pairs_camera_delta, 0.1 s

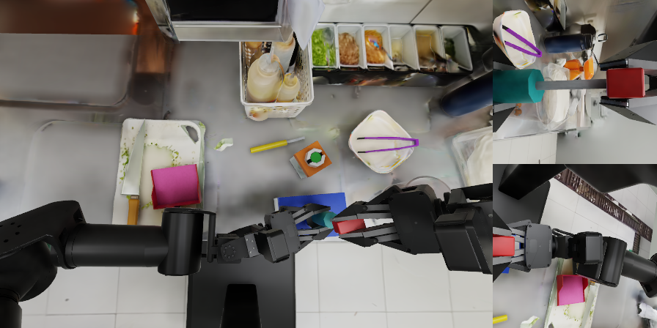R 164 98 390, -70 27 67, -26 -96 11, 21. L 165 115 510, 96 -22 19, 25 96 -13, 30. Camera 707, 1 -14 -99

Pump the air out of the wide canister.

R: position x=+1 y=+4 z=+19 rotation rx=-0.7 ry=+0.3 rz=+0.3 grip=-5 | L: position x=-1 y=+1 z=+3 rotation rx=-0.3 ry=-0.4 rz=+0.0 grip=-11
